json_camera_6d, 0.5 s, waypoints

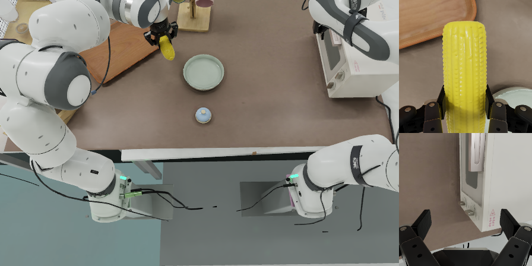R 470 -338 872, 36 33 87, 93 -13 -33, 88. L -147 -376 1081, 5 33 94, 93 -37 8, 47. Camera 994, -2 -35 -94
{"right": {"position": [0.470, -0.338, 0.872], "rotation": [-0.004, -0.936, 0.351, 0.933, -0.130, -0.335], "gripper": 0.088}, "left": {"position": [-0.147, -0.376, 1.081], "rotation": [-0.376, -0.868, 0.324, 0.925, -0.372, 0.077], "gripper": 0.047}}

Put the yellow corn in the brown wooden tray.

{"right": {"position": [0.470, -0.338, 0.872], "rotation": [-0.003, -0.936, 0.352, 0.933, -0.129, -0.335], "gripper": 0.087}, "left": {"position": [-0.261, -0.442, 1.116], "rotation": [-0.373, -0.868, 0.328, 0.928, -0.355, 0.114], "gripper": 0.007}}
